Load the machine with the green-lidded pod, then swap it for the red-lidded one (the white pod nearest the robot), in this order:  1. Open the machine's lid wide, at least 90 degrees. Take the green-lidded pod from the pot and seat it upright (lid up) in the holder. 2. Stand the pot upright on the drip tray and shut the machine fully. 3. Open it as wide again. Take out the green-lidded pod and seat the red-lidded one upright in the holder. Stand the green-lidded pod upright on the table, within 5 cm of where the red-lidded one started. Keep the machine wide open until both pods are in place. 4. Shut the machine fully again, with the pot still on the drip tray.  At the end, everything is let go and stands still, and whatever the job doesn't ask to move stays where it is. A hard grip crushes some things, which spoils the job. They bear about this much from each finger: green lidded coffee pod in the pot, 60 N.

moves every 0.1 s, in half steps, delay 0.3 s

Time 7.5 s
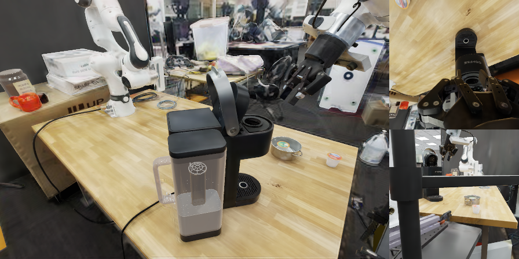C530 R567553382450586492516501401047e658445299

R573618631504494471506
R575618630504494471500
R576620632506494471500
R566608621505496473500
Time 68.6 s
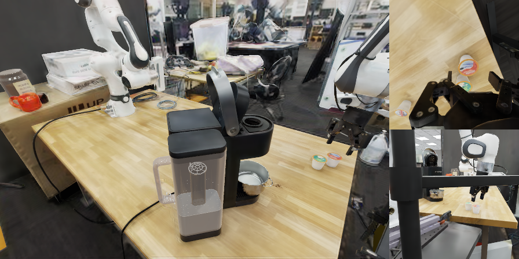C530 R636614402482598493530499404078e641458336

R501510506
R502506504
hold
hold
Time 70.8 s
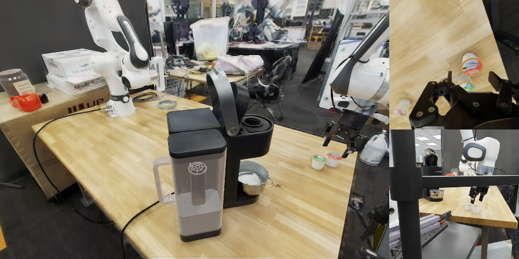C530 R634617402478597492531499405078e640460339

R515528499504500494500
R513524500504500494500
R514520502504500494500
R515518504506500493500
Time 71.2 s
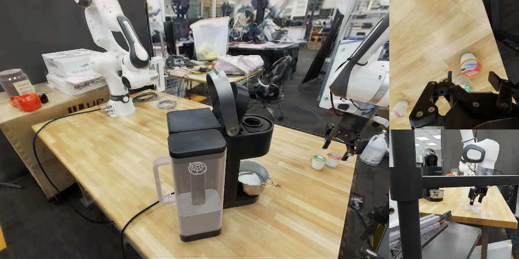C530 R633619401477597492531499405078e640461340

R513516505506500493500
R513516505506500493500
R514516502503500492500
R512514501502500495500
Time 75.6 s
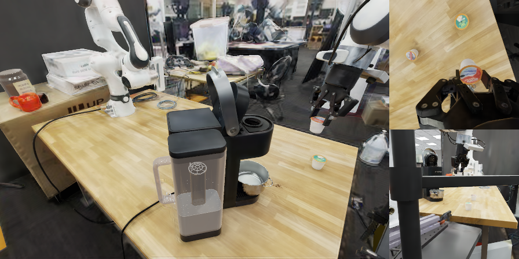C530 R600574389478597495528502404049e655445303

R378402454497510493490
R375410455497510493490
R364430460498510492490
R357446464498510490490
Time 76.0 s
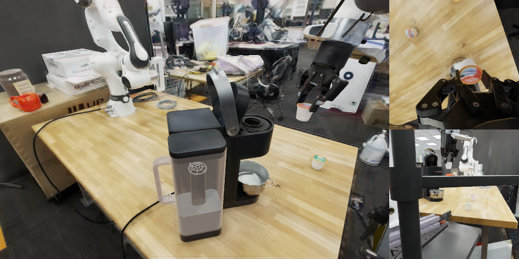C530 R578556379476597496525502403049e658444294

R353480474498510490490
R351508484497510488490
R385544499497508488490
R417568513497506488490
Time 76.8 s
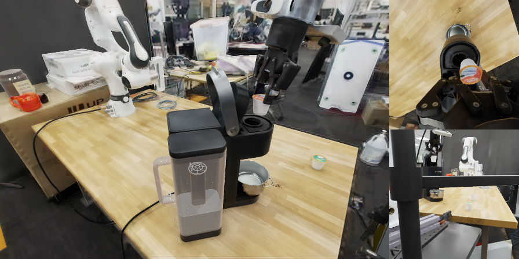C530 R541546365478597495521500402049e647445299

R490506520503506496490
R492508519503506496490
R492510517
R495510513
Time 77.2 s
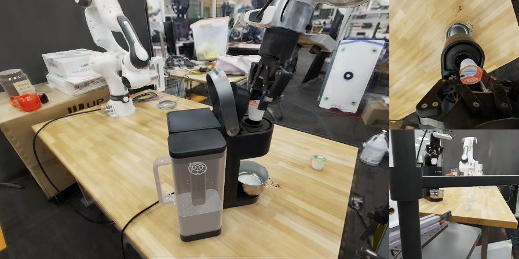C530 R539549366478597495520499402049e643446302

R497508508
R500504504
hold
hold
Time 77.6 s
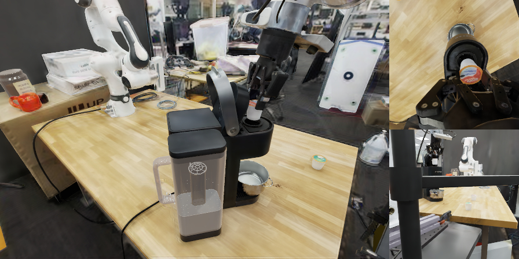C530 R538550368480598496518500402049e642446303

R502496499
R504496498
R504498498
R503498496
R503498496
R503498496
R503498496
R503504496
R504508498
R504514498
R504518498
R502522499
R502526499
R500530500
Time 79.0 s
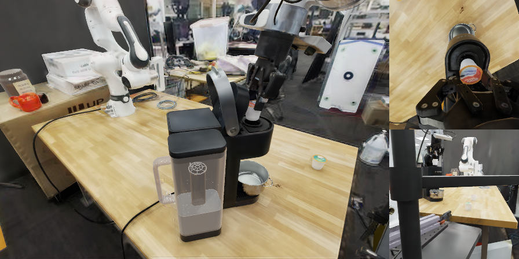C530 R538551369480598496518500402049e641446303

R499534498
R497538499
R497536499
R496534500
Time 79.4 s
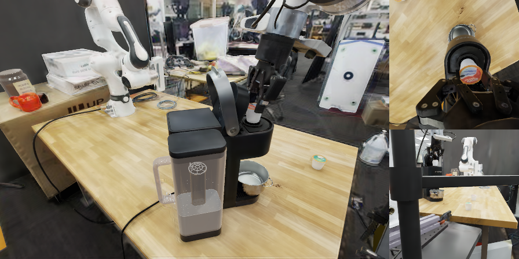C530 R539553369480598497517500402049e641446303

R496528500
R497526499
R499526498
R500526496
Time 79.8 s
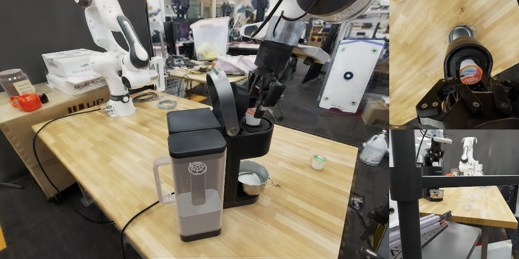C530 R539556369480598497517500401049e640447304

R498522496
R498518496
R496514497
R496514497
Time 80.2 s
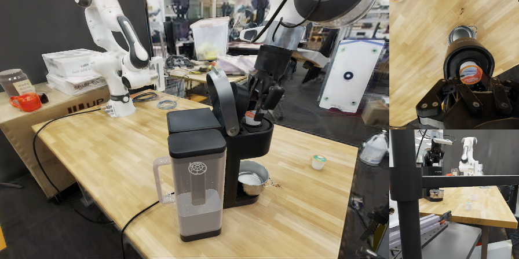C530 R539558369481598497517500401049e639447305

R496512497499496503514
R496512497499496503513
R496512497498496501513
R496508497498498501506
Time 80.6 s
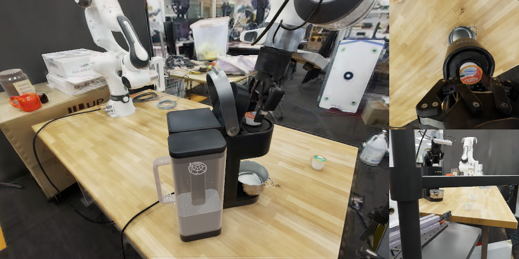C530 R539559369481598497517500401049e639447305

R496504497
hold
hold
hold
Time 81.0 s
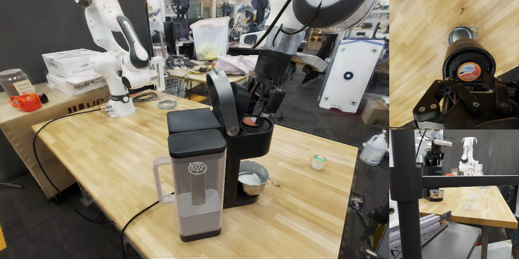C530 R539560369480598497518500402062e638447305

hold
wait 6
R528478507500500500516
R557458513500498500516
R601472525500496500513
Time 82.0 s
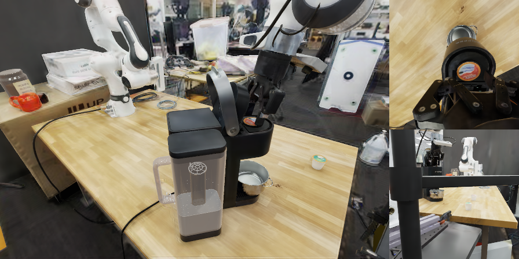C530 R539561368480598496518500402062e639447305

R638496530497494499500
R656542530496494497500
R660578529496492497500
R649600529497492499500
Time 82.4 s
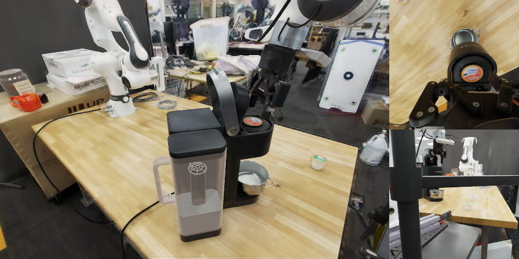C530 R544558373479598498519502402078e641447304

R638610534500492500500
R632614537500492500500
R629616543500492500500
R626618547502492499500
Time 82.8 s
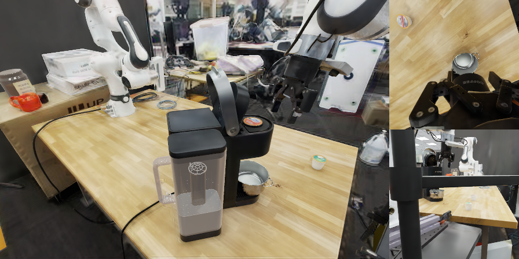C530 R566568379480598495522500402078e646446304

R625620549501492497500
R625622549501492497500
R623622550499492498500
R624622552499492498500
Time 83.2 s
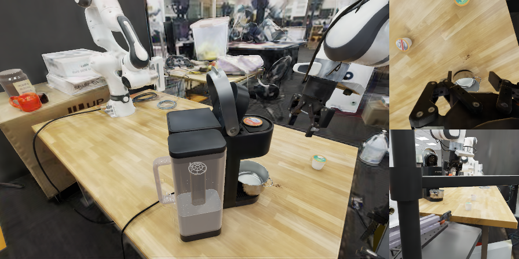C530 R585584386479598495525500403078e644447310

R623624555501492497500
R606610552501492497500
R589598548499492498500
R552566535
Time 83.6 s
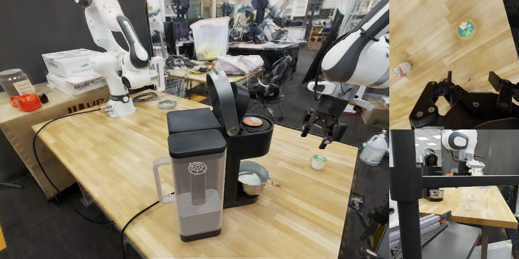C530 R604601393479598494528500404078e640451321

R520540524
R498518514
R487506506
R488502503
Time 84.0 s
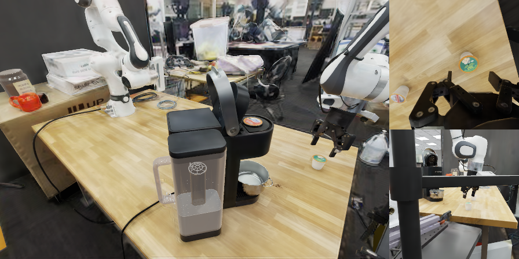C530 R619613399481598493530499405078e637457333

R492502502
R496504502
hold
R503504501
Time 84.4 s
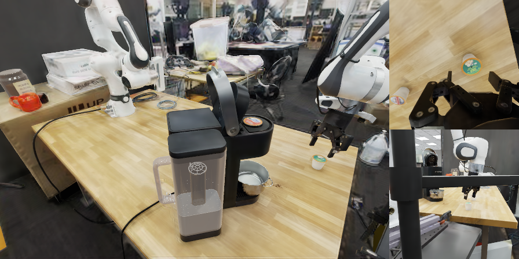C530 R618614400481598493531500405078e636459334

hold
hold
hold
hold
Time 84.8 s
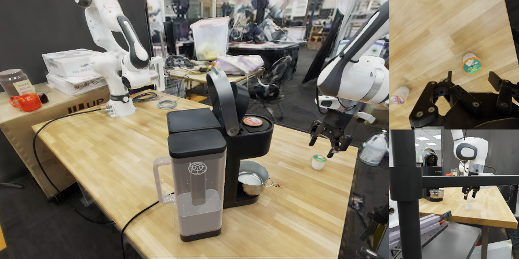C530 R618615400480598493531500405078e636459335

hold
R501510497
R502520495
R502520495
R504524494
R505522496
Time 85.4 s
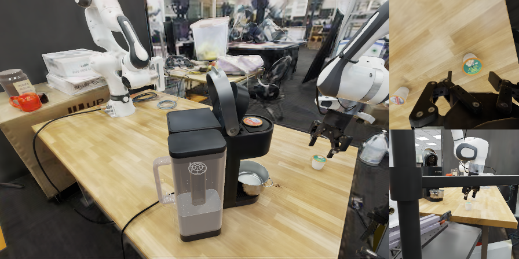C530 R618615400480598493531500405078e636459335

R504518498
R504518498
R504518498
R504514498
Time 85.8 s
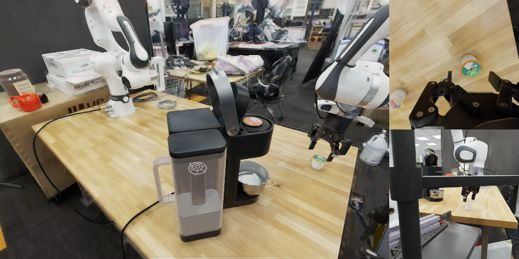C530 R618618399480598493531499405078e635461337

R504512498
R503512496
R502508499
R502504499
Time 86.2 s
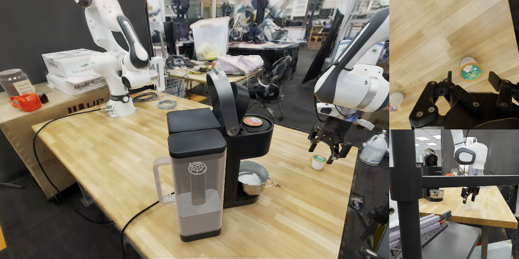C530 R618621398480598493531499405078e635462339

hold
hold
hold
R501498502502500499460
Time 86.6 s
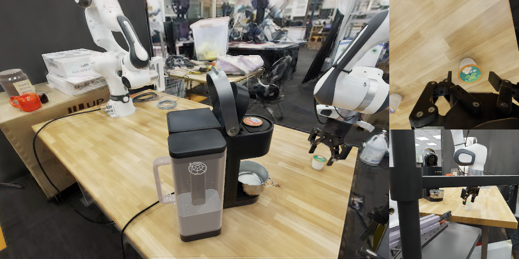C530 R619622397480598493531499405078e634463340

R501498502502500499460
R500500500500500500460
R499500498500500500460
R501500497500500500460
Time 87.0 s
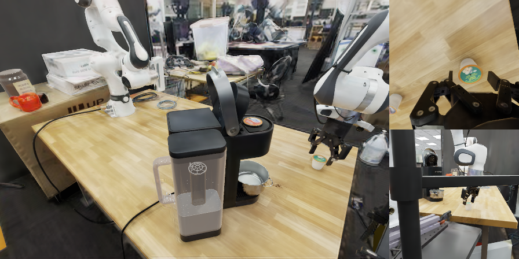C530 R619622398480598493531500405069e634463340

R501500497500500500460
R501500497500500500460
R501500497500500500460
hold
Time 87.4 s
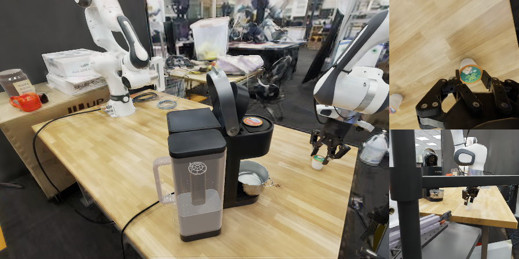C530 R619622398480598493531500405050e634463340

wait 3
R506482499
R511464499
R540462505
R563462508
R568468503
R565476496
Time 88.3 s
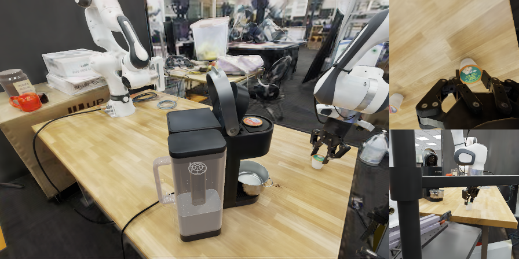C530 R619621399481598494531500405050e635462339

R552484493495498503490
R541486489495498503490
R532488489495498503490
R524488489493496503490
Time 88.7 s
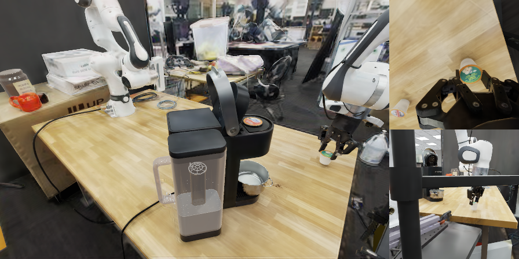C530 R629620402482598496530502405050e638461339

R515494489493496503490
R507500488495496503490
R504506489495496503490
R502512490495498503490
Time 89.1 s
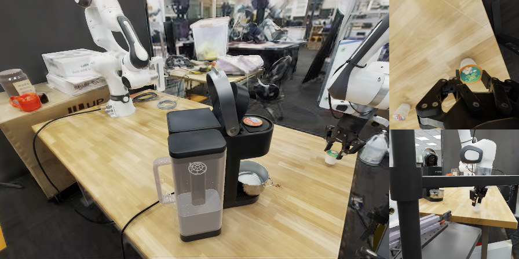C530 R634620402482598496529502404050e640461340

R500514491495498503490
R499512494
R496506497
R496502502
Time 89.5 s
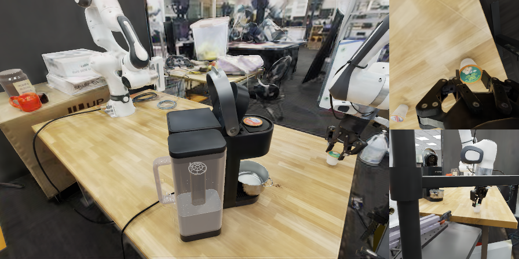C530 R635620402482598496530501405050e640462340

R495500503
R495500504
R495500504
R495500503497500504528
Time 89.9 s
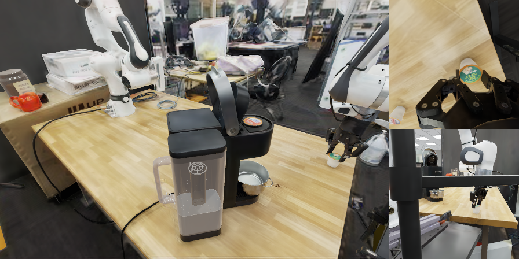C530 R636622400482598494531500405050e640462341

R496500500497500504528
R497500499496500502528
R499500498498500501520
R499500498500500500510
hold
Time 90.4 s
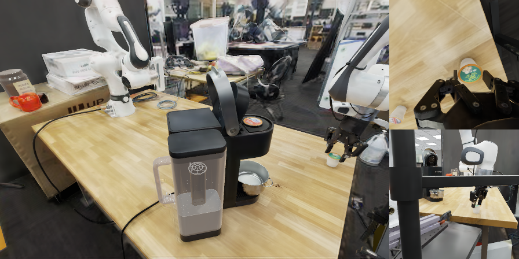C530 R635622401481598494531500405062e640463342

hold
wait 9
R496464497500500500460
R494430496500500500460
R459390484500502500460
